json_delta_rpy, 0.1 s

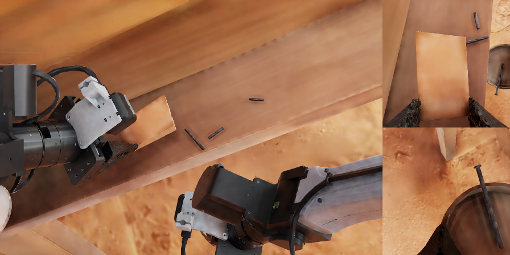R 304 88 -147, 22 50 -84, 91 -42 -1, 0. L 432 166 24, 28 -61 -74, -96 -21 -20, 44. Camera 1 5 710, 51 8 -86, -22 -95 -22

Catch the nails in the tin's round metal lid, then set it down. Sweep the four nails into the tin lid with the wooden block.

{"right": {"position": {"x": 3.9, "y": -4.2, "z": 7.5}, "rotation": {"roll": 1.2, "pitch": -0.6, "yaw": -0.4}}, "left": {"position": {"x": 3.2, "y": -5.9, "z": -2.7}, "rotation": {"roll": 0.2, "pitch": -0.5, "yaw": 0.5}, "grip": 0.40}}
